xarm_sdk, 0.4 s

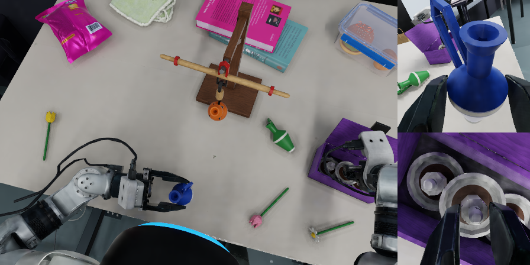R 331 -306 49, 33 10 -94, 26 -97 -1, 19. L 171 45 134, 13 -99 -6, -94 -10 -31, 42. Camera 88 -9 693, 36 9 -93, 25 -97 0
right.set_servo_cartesian([331.4, -306.3, 49.1, -179.1, -20.5, 14.7])
right.set_gripper_position(191)
left.set_servo_cartesian([171.4, 45.4, 134.0, -100.4, -71.5, -162.7])
left.set_gripper_position(426)

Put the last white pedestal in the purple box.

right.set_servo_cartesian([330.4, -306.3, 38.6, -179.4, -20.3, 14.7])
right.set_gripper_position(82)
left.set_servo_cartesian([171.4, 45.4, 134.0, -100.2, -71.4, -163.0])
left.set_gripper_position(283)
